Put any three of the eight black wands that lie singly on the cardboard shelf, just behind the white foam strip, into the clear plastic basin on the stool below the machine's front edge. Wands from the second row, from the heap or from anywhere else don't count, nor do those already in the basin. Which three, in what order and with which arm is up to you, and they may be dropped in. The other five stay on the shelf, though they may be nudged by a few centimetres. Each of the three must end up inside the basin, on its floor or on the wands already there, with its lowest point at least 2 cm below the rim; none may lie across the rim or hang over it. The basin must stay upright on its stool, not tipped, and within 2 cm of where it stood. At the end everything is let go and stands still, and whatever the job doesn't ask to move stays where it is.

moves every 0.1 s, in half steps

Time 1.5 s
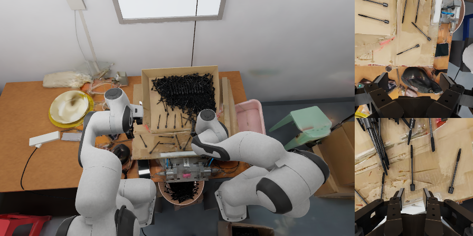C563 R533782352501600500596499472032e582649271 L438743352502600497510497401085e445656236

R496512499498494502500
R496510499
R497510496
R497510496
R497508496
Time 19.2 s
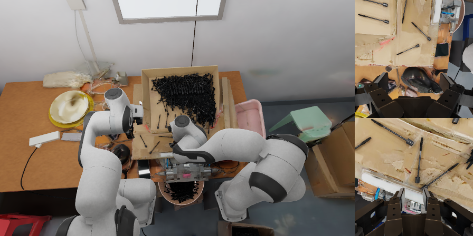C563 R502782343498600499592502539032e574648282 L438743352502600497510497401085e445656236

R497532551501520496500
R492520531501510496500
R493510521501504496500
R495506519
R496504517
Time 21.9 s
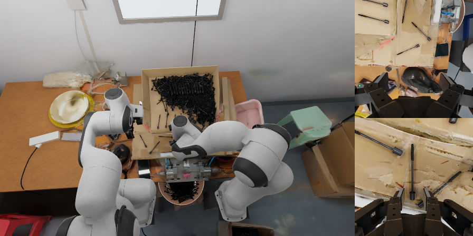C563 R502792347501600499594499533032e564650292 L438743352502600497510497401085e445656236

R495516505
R495512505
R495512505
R495512505
R496512503
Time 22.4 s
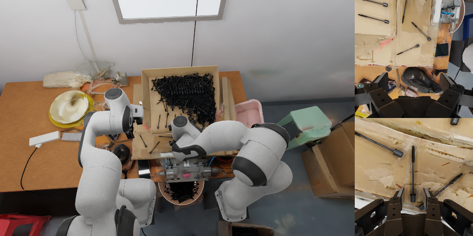C563 R501793348500600500594500533032e564650292 L438743352502600497510497401085e445656236

R498512500
R500508498
hold
hold
hold
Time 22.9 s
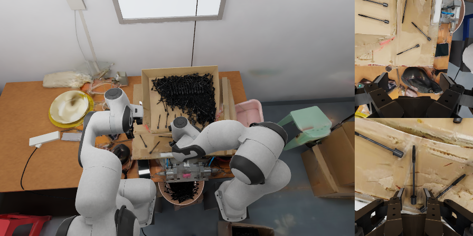C563 R501795348500600500594500533032e563650294 L438743352502600497510497401085e445656236

hold
hold
hold
hold
hold
hold
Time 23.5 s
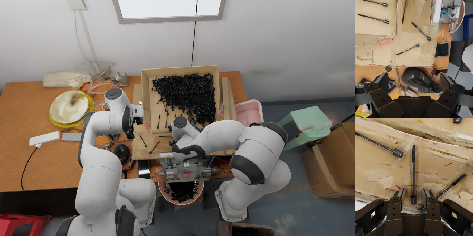C563 R501795348500600500594500533032e563650294 L438743352502600497510497401085e445656236

hold
R500496500500500500468
R500496500500500500468
R500496500500500500472
R500496500500500500481
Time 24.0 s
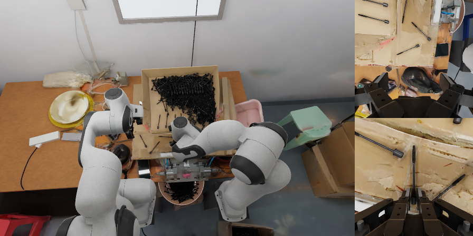C563 R501794348500600500594500533010e563650293 L438743352502600497510497401085e445656236

R502482498500500500490
R501470496500500500490
R497444464498486498490
R493420434493472497490
R491420380489440493490
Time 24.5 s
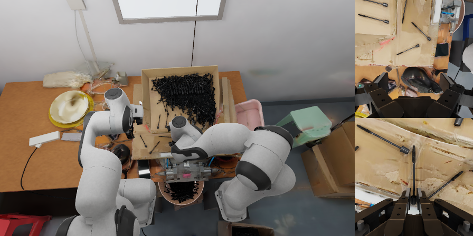C563 R500788345501600500592499540010e567649288 L438743352502600497510497401085e445656236

R491430340483414492490
R503460308480396489490
R515488294480388487490
R536520297481384482490
R549540305481384482490
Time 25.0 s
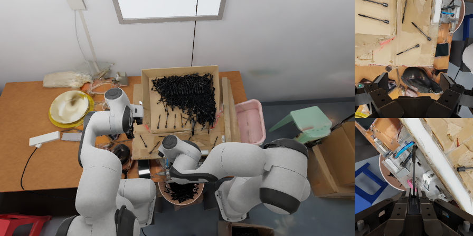C563 R500783312513599497549496587010e577648276 L438743352502600497510497401085e445656236

R559554330483392482490
R564560352485400482490
R551552392488424486490
R538542424490444489490
R518526457491466495490
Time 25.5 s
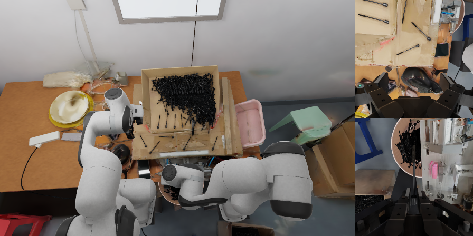C563 R511792290525597503500497600010e579648273 L438743352502600497510497401085e445656236

R505518477492480499490
R496512486492488499490
R494510489492492499490
R494510489494492499490
R494510489494494499490
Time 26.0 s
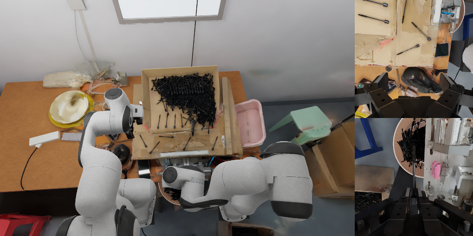C563 R511793289525597504495498600010e579648273 L438743352502600497510497401085e445656236

R494508489494496499490
R495506491
R495504493
R495500495
R495498497
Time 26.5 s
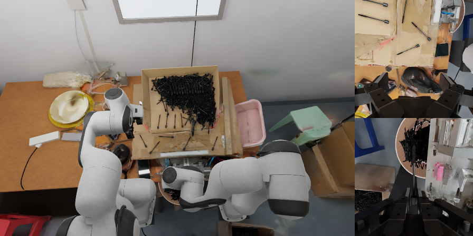C563 R511794288525597502493500600010e577648274 L438743352502600497510497401085e445656236

R495496497
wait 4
R504500501
R504500501
R504500501
R504500501
R504500501
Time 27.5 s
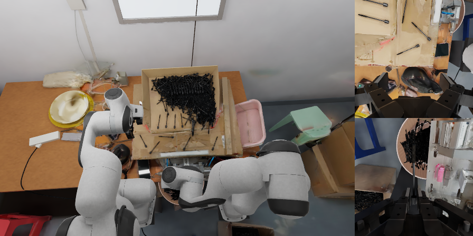C563 R510794288525597501493500600010e577648274 L438743352502600497510497401085e445656236

R504498501500500500540
R504496501500500500540
R505482509500506502540
R505470518501510504540
R508436545501526508540
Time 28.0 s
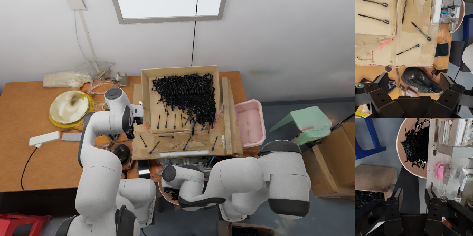C563 R511792289525597500497501600043e579649273 L438743352502600497510497401085e445656236

R512406571502540512540
R525378606505556518537
R535360630507568521528
R557360645511574523519
R574368651515578522510
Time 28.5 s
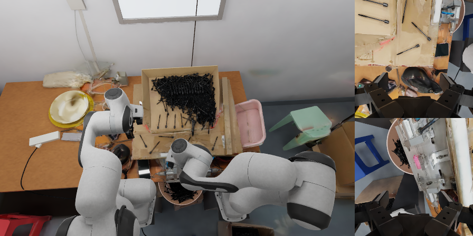C563 R515773308515598491531504595085e597652265 L438743352502600497510497401085e445656236

R596384650519578520500
R614396647520578515500
R621414630520574511500
R623428614520568509500
R601448583517554506500
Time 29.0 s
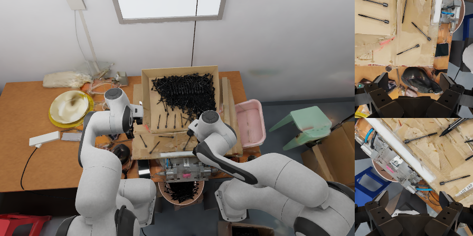C563 R531757331501600494566504575085e608661249 L438743352502600497510497401085e445656236

R579464557514540502500
R551478531512526498500
R531490516509516495500
R521496509507510493500
R517498508507508493500
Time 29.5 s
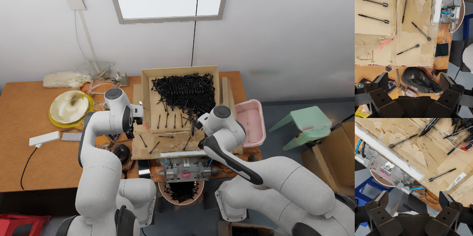C563 R539753337497600497577504564085e608664243 L438743352502600497510497401085e445656236

R517498508507506493500
R517498508507506493500
R515498506505506495500
R510500503504504497500
R506500501
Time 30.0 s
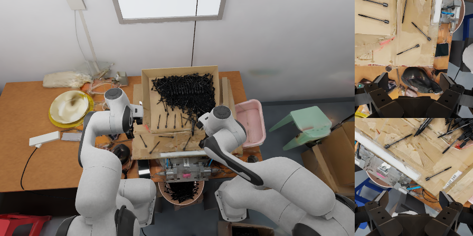C563 R541753338500600499578501562085e609665242 L438743352502600497510497401085e445656236

R504502499
hold
hold
hold
hold
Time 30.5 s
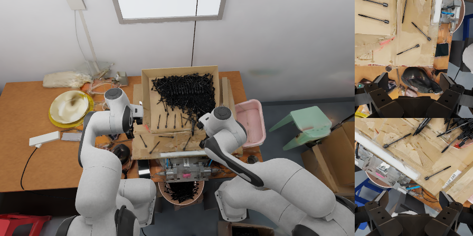C563 R542753338500600500579500562085e609665241 L438743352502600497510497401085e445656236

hold
hold
hold
hold
hold
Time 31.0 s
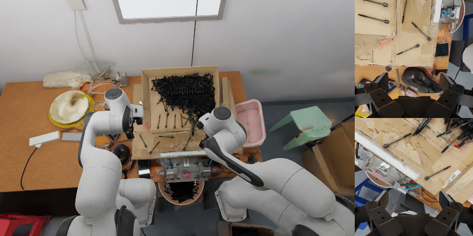C563 R542753338500600500579500562085e609665241 L438743352502600497510497401085e445656236

hold
hold
hold
hold
hold
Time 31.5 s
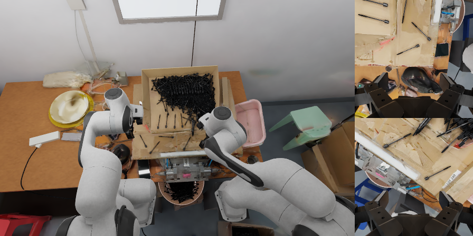C563 R542753338500600500579500562085e609665241 L438743352502600497510497401085e445656236

done
